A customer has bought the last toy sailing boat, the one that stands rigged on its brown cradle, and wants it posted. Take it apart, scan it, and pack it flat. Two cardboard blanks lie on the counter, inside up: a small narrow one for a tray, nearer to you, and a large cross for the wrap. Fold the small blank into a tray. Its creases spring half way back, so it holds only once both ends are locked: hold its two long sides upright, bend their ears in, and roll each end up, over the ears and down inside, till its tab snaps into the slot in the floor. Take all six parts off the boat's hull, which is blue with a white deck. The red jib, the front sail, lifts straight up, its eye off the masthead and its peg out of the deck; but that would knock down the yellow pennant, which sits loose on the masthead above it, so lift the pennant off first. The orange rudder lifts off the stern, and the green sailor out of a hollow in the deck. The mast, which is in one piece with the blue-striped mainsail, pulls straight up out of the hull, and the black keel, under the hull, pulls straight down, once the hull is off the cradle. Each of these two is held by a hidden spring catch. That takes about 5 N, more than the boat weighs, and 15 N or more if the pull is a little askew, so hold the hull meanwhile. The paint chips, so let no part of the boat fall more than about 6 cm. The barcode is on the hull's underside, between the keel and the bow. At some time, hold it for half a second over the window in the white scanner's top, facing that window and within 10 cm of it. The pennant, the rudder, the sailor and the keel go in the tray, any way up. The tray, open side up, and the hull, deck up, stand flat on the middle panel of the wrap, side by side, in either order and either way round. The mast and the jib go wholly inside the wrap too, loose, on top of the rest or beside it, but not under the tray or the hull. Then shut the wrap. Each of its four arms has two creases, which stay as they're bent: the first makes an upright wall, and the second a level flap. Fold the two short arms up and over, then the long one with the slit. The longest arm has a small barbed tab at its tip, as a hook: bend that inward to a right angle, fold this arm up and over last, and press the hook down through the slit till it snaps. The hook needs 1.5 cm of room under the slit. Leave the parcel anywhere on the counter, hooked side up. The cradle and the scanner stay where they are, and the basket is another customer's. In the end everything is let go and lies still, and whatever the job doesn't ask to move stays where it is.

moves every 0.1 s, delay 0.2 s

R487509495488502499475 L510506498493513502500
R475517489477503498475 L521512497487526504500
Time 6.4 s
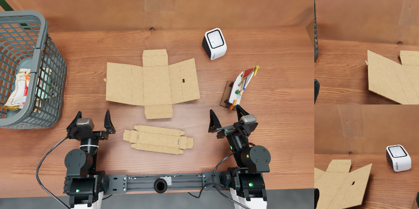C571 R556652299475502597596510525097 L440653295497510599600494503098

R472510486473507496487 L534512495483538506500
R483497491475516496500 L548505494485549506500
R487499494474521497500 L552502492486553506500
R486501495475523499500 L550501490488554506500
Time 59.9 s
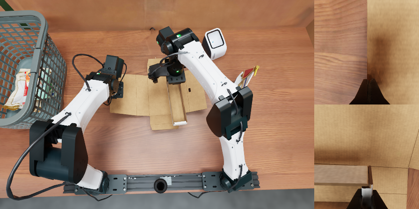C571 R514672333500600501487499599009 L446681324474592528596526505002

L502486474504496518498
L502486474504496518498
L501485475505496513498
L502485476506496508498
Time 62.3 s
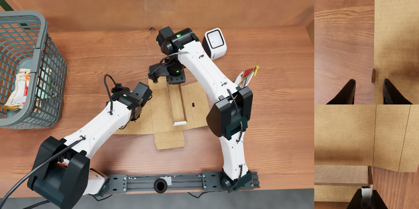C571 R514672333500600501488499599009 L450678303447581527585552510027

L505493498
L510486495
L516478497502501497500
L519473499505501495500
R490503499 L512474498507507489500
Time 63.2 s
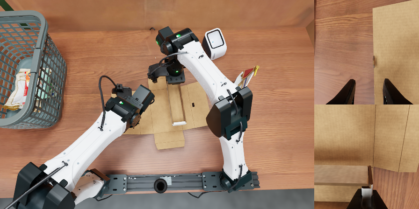C571 R514672333500600501488499599009 L454667299455582535588546507027

R468528498497501499500 L495489481502543481500
R475530499497501499500 L500491481503547480500
R478530500497501499500 L506490483505550479500
R481530500 L513487484508553476500
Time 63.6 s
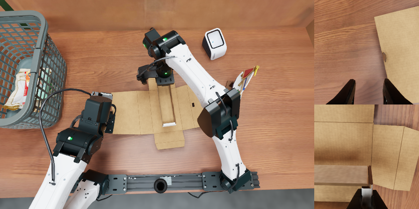C571 R503673332499600502488498599009 L444658294487583555597523489027

R481532501 L518483484511556474500
R484527501 L523479495514546479500
R489523499 L524475510519534487500
R492521499 L520479512517522493500
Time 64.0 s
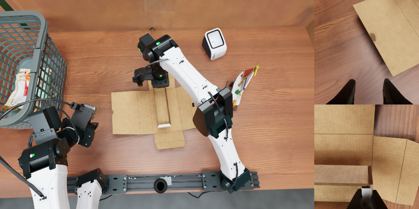C571 R499678332499600502489498599009 L440658285524583550591499458027

R493520499 L512482508512513495500
R493519499 L507485507509508496500
R493519499 L505487507507505497500
R494516499 L505491505505504496500
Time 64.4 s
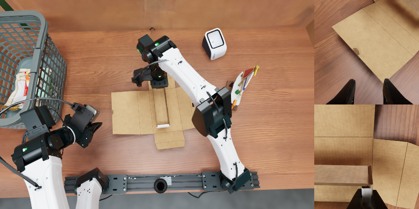C571 R499679332499600502489498599009 L444656286539576551580499440027

R495508500 L503495504503502497500
R496500501 L501497503
R497496502 L500498502
R498497502
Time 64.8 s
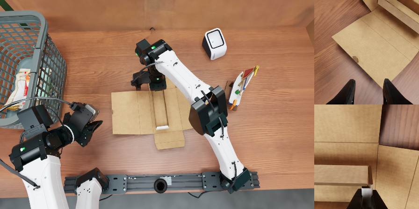C571 R498684331501600499488501599009 L445653288544573553577499437027

R499498500
R499498500
hold
hold
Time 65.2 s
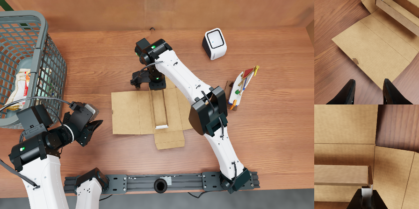C571 R497684332500600500488500599009 L446653288544572554577500436027

R499504499
R498510499
R498516498500499500500
R501521493498498498500
R503519492497498498500
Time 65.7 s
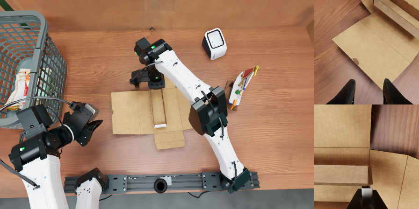C571 R496684333498600502488498599009 L446653288544572554577500436027

R503515493497499498500
R504514494498499498500
R504515494498499498500
R505516493497499498500
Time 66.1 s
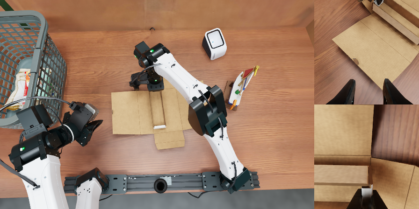C571 R495689333498600502488498599009 L445653288544572554577500437027

R505515494497499498500
R505512494497499498500
R506511493497499498500
R506510493497499498500
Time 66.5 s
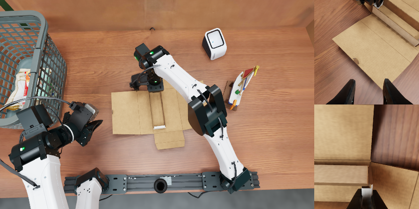C571 R494691333498600502488497599009 L445653288544572554577500437027

R506509493497499497500
R505507494498499498500
R505507495498499498500
R505506495
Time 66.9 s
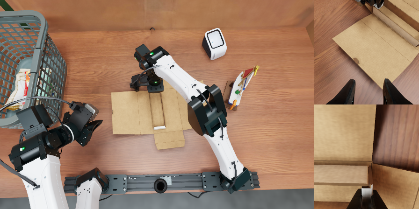C571 R495692333498600502488498599009 L445653288544572554578500437027

R502501498
R502500499
hold
hold
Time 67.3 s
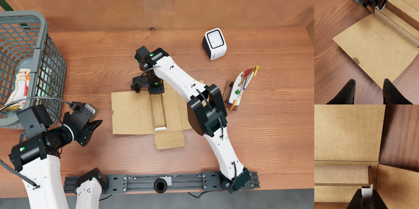C571 R496694331499600500487500599009 L445653288544572554578500437027

hold
hold
hold
R501499500500500500519
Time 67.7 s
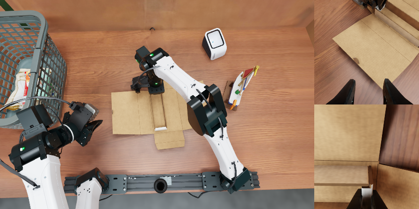C571 R496694331499600500487500599009 L445653288544572554578500437027

R501499500500500500519
R500498501500500500511
R500498501
R499498502
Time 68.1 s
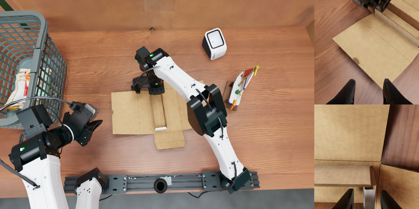C571 R496695331500600499486501599026 L445653288544572554578500437027

R499498502
R499498502
R499498502
R499488502
R499478502
R498470503
R498468504
R498466504
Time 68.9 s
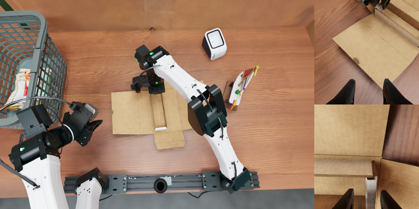C571 R496691330500600499486501599027 L445653288544572554578500437027

R498465503
R505466500503506502500
R512472497504511503500
R526478489505520505500
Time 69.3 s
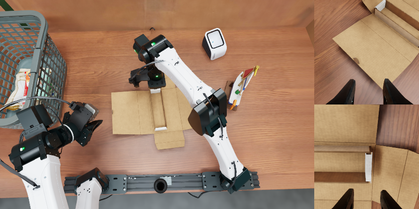C571 R496678331499600500487500599027 L445653288544572554578500437027

R534471487510527508500
R548468482513536511500
R556471480514543512500
R562478476513547512500
